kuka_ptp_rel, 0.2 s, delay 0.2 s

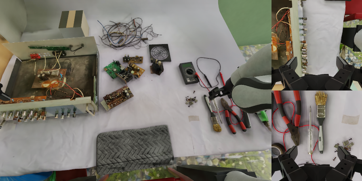R joints 22 -6 -24 -160 -5 154 137, 379 -405 103, 0 0 -100, -1 100 0, 85. L joints 1 -40 0 -154 1 112 44, 321 410 299, -4 2 -100, -100 -2 4, 85. Camera 155 14 723, 43 -4 -90, -9 -100 0

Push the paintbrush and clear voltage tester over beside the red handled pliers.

R: GRIP(85.0)
